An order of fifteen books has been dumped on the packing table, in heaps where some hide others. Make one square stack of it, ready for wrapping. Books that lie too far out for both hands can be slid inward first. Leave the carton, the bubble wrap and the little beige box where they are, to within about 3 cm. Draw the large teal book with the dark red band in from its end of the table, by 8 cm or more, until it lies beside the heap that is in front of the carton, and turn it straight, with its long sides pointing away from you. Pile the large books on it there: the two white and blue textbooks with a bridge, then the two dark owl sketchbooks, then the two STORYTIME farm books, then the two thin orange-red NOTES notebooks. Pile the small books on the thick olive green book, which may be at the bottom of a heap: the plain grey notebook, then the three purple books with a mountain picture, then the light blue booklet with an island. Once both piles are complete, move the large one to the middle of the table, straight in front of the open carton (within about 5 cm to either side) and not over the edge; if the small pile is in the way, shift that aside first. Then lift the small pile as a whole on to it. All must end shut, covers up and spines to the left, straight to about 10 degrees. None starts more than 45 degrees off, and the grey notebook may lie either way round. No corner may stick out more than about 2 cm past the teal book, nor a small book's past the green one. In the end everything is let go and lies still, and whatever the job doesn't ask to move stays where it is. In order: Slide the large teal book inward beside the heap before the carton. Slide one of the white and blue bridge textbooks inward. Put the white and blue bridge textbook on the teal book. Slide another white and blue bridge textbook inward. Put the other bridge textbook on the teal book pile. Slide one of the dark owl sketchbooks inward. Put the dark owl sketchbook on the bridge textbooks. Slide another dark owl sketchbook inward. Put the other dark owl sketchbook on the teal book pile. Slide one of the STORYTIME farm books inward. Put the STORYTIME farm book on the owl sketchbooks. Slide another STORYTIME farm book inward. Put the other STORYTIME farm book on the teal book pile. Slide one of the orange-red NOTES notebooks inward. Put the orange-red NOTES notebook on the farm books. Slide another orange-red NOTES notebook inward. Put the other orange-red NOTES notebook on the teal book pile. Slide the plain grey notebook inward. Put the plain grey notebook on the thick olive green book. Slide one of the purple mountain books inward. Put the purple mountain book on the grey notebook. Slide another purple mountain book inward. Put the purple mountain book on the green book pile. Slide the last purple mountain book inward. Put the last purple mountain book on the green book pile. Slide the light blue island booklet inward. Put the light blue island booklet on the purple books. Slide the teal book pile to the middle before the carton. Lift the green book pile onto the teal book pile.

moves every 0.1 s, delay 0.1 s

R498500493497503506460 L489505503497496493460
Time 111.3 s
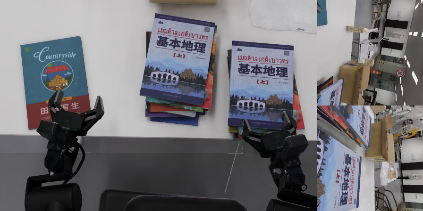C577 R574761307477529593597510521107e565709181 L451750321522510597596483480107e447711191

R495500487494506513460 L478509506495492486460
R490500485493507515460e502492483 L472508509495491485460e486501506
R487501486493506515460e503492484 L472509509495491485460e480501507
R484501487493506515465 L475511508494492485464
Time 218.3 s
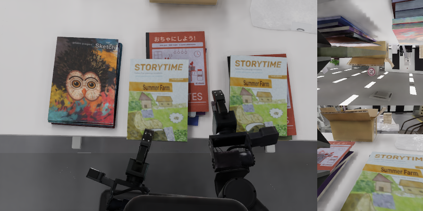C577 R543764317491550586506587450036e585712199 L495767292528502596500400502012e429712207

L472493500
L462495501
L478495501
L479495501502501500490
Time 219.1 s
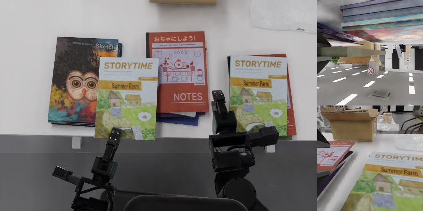C577 R543764317491550586506587450036e585712199 L474766293529501596500400501012e414705206

L472498502e486489495
L460500503
L477499503
L478500503
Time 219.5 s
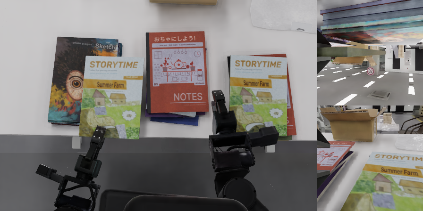C577 R543764317491550586506587450036e585712199 L463767294530501595499400502012e408701206

L472501502502501499490
L463503504
L477501503
L482501503
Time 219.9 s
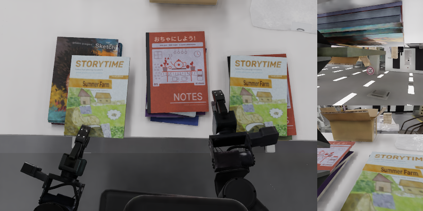C577 R543764317491550586506587450036e585712199 L451769295530501595499400501012e403698207

L482503503
L480503504501501501490
L485501504
L487500504
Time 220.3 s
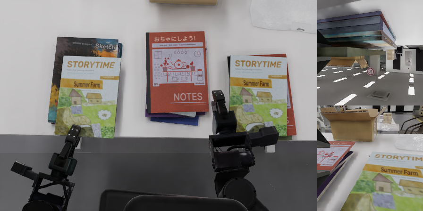C577 R543764317491550586506587450036e585712199 L445771295531501595499400502012e402697209

L490500504
L492499504e502501499
L493498503
L496502502
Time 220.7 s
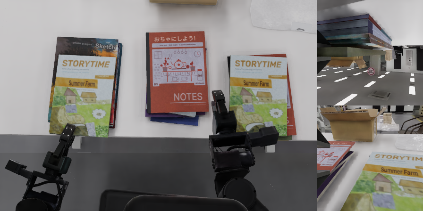C577 R543764317491550586506587450036e585712199 L440772296532501595500400501012e402697209

L499504501
L501503502
L502501501
hold
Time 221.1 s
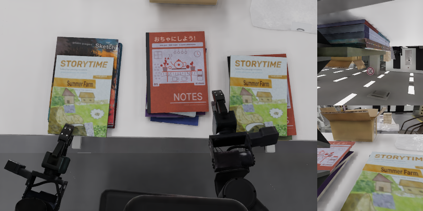C577 R543764317491550586506587450036e585712199 L439774296531501595500400501012e403698210

hold
hold
hold
L501499493501501500525
L500499486501500500525
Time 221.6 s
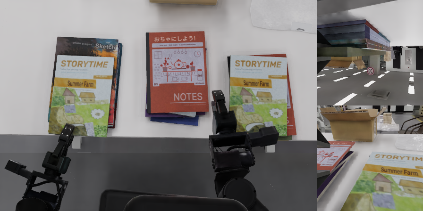C577 R543764317491550586506587450036e585712199 L439774296531500595500400500014e403698209

L501500479495497500519
L503498475489494501505
L503496473488493501500
L504496472488494501500
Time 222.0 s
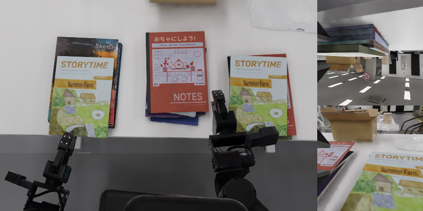C577 R543764317491550586506587450036e585712199 L440773289526508596501400508035e400694204

L504496484488494501500
L504495496488493501500
L504493503489493502500
L505494503489493501500
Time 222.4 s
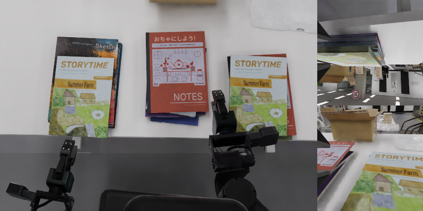C577 R543764317491550586506587450036e585712199 L441771284516526595503403526036e397690200

L505494503490493501500e503499493
L505494503490493501500e504501494
L503496510494496500500
L502497519
